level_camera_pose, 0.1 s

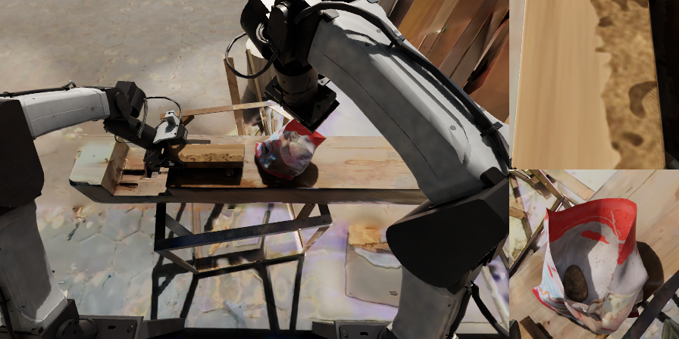R 90 358 344, 22 90 38, 71 12 -70, 69. L -200 554 369, 67 74 -2, -2 -1 -100, 57. Camera 585, -1 86 50, 100 1 0
R523589336522590538571512430069 L450638342567574498498499400057

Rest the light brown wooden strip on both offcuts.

R523589336522590538571512430068 L450638342567574498498499400022
